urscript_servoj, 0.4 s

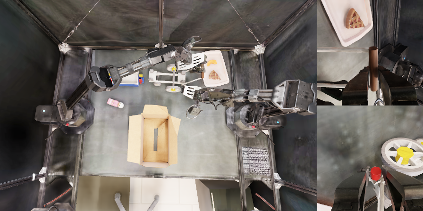R joints -17 -5 50 -46 17 -56, 148 -136 53, 35 42 -83, 5 88 47, 16. L joints 25 49 -52 -26 52 -56, 210 -207 166, -6 -74 -67, -3 -67 74, 10. Camera -144 -1 987, 21 1 -98, 2 -100 -1
servoj([-0.2895, -0.0821, 0.8804, -0.8089, 0.2891, -0.9802]) # right
rq_move(192) # right
servoj([0.4293, 0.8497, -0.9016, -0.4517, 0.9016, -0.9709]) # left
rq_move(217) # left

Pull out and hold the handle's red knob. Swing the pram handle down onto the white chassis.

servoj([-0.2257, -0.0863, 0.8950, -0.8631, 0.3038, -0.9003]) # right
rq_move(255) # right
servoj([0.4764, 0.8387, -0.8562, -0.5020, 0.8533, -0.9094]) # left
rq_move(255) # left
